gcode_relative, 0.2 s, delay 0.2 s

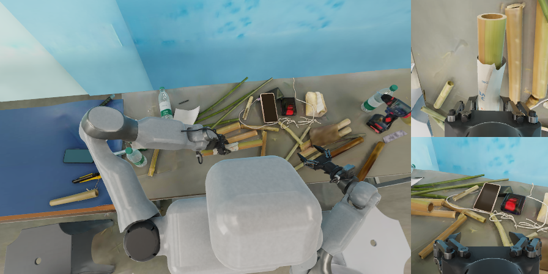R 298 -452 142, 77 31 -56, 37 -93 -2, 89. L 352 -98 107, 5 -49 -87, 99 11 -1, 40. Camera 26 40 1198, 34 -2 -94, -9 -100 -1

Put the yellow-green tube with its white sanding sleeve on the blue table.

T2 G91 G1 X2.4 Y1.4 Z0.1 A0.1 B-0.1 C0.2 S0.0
